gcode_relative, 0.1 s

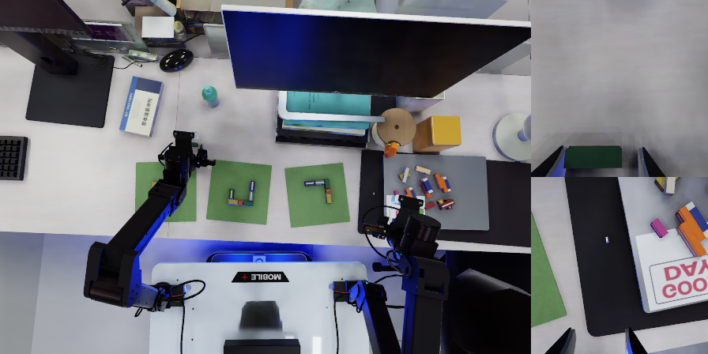R 226 -355 142, 40 -11 -91, -22 -97 2, 31. L 462 208 13, 69 -9 -71, -12 -99 1, 44. Camera 273 4 958, 9 -3 -100, -1 -100 3

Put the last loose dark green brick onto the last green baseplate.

T1 G91 G1 X0.0 Y0.0 Z0.0 A0.0 B0.0 C0.0 S32.0
T2 G91 G1 X-0.1 Y-0.2 Z-0.4 A0.0 B0.0 C0.0 S44.1
